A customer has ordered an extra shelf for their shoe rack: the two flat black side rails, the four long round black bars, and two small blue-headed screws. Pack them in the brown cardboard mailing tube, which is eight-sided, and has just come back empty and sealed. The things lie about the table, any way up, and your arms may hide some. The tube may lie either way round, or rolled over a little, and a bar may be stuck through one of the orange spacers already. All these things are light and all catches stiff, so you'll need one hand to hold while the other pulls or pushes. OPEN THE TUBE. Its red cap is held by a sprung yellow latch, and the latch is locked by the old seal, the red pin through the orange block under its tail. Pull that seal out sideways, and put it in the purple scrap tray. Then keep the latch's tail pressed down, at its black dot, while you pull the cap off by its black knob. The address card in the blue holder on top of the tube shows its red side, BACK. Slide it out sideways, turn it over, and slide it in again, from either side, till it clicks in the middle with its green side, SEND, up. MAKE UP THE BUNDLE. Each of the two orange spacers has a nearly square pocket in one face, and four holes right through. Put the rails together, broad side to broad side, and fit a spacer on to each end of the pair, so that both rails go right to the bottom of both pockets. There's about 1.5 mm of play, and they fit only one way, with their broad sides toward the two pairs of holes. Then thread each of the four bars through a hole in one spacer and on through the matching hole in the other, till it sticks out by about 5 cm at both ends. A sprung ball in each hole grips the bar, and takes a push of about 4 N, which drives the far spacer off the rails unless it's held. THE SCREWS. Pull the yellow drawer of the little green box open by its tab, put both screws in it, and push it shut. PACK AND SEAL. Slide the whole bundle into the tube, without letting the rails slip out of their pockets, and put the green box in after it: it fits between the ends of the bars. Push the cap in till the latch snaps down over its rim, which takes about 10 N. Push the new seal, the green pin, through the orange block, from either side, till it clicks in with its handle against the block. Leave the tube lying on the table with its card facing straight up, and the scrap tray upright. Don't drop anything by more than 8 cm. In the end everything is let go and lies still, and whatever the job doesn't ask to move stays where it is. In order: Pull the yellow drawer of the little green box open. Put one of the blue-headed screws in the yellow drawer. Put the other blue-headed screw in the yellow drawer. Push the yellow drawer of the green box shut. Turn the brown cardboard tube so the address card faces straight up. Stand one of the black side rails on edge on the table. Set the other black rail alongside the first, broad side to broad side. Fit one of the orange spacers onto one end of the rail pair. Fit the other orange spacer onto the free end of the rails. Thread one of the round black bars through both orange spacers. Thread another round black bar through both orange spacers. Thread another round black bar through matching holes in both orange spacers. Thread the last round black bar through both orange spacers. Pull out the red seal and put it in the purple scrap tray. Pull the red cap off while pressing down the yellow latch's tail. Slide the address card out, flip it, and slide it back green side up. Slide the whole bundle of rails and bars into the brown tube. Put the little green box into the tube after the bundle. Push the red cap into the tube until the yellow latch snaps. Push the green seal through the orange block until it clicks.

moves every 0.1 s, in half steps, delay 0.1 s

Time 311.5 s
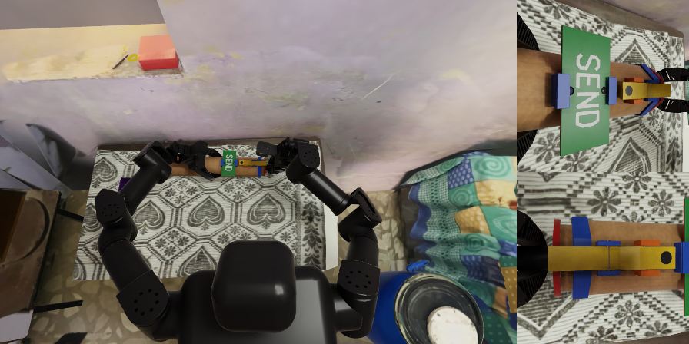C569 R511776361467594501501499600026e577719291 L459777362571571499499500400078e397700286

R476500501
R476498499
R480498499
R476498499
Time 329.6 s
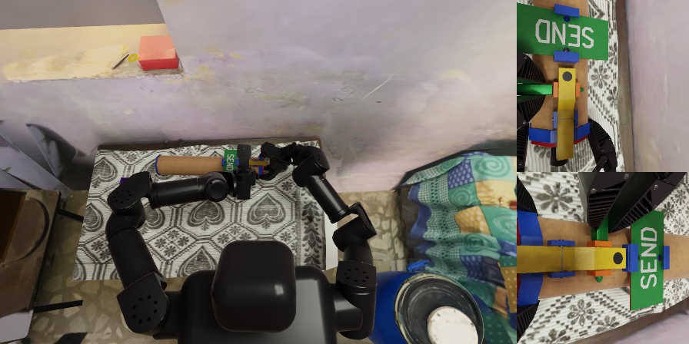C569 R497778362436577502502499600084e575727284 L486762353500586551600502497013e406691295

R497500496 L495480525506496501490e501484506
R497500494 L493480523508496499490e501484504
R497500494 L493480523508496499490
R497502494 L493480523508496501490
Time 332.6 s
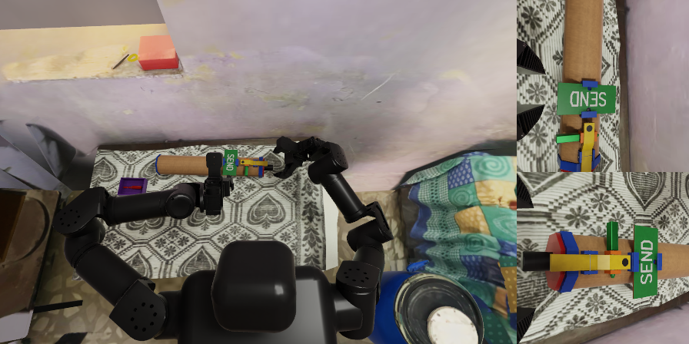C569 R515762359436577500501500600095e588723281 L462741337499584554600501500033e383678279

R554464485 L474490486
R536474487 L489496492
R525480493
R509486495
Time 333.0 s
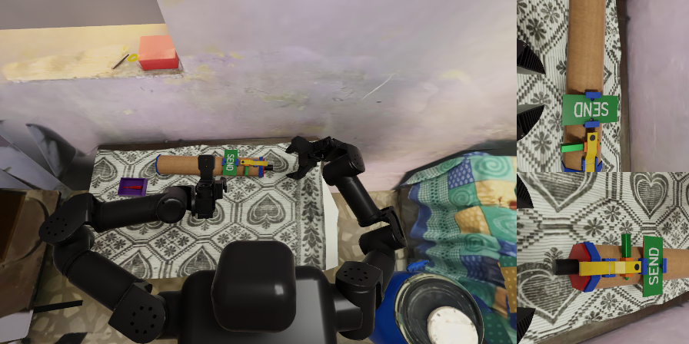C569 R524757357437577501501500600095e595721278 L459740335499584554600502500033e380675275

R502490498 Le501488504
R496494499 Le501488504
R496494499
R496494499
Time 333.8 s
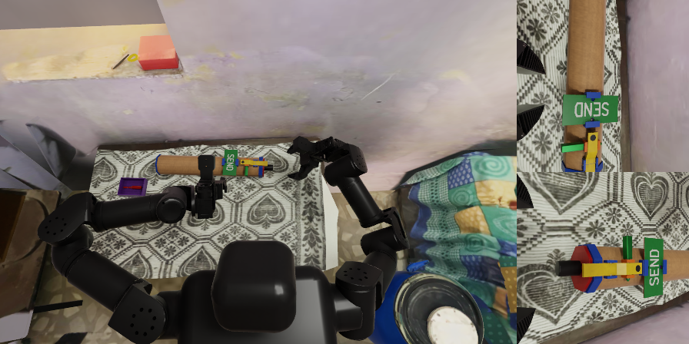C569 R525757356437577501501500600095e596721277 L459740335499584554600502500033e380674275

R498492502
R496492499
R496494499
R496492501
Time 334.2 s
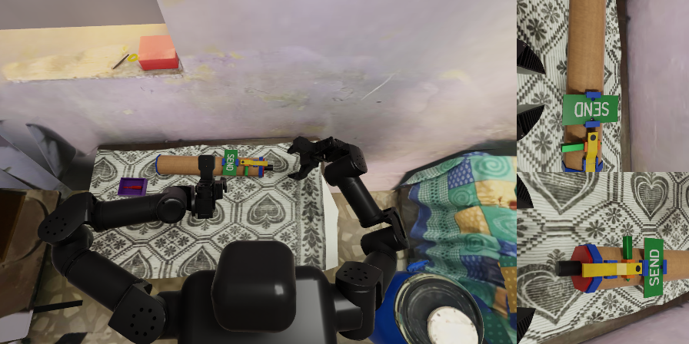C569 R525757356437577501501500600095e596721277 L459740335499584554600502500033e380674275

R498494502
R498494502
R498494502
R496492501
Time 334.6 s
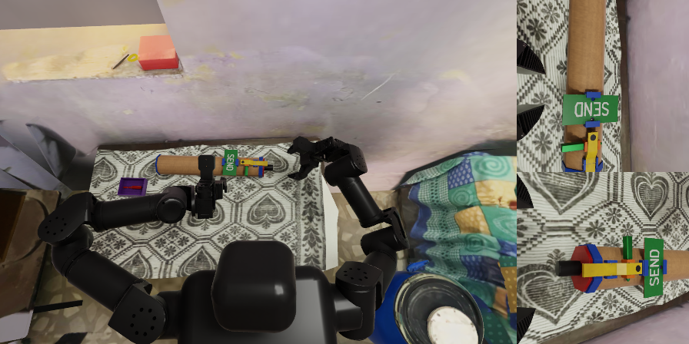C569 R525757356437577501501500600095e596721277 L459740335499584554600502500033e380674275

R496492499
R496494499
R496494499
R498496500
R498494500
R498496500
R498496500
R498496500
R498496500
R498496500
R498496500
done
